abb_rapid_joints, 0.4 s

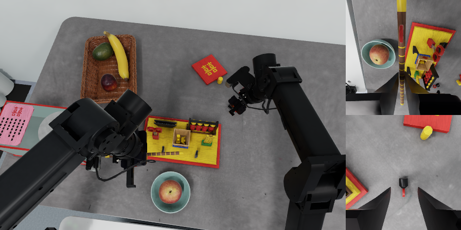R joints 10 136 122 -60 -10 -37, 511 -185 65, 21 22 -95, 75 -66 1, 43. L joints -35 94 94 -78 10 -134, 259 89 207, 4 -25 -97, 99 16 0, 7. Camera 144 5 765, 38 4 -92, 11 -99 0
T_ROB_R: MoveAbsJ [10.2,136.0,121.7,-59.8,-10.2,-37.1], vmax, fine, tool0;
T_ROB_R: g_MoveTo 43.3;
T_ROB_L: MoveAbsJ [-34.7,94.3,94.3,-78.3,10.2,-133.9], vmax, fine, tool0;
T_ROB_L: g_MoveTo 7.1;

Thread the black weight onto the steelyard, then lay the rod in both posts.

T_ROB_R: MoveAbsJ [10.6,138.9,119.6,-54.7,-10.7,-37.1], vmax, fine, tool0;
T_ROB_R: g_MoveTo 44.0;
T_ROB_L: g_MoveTo 0.0;
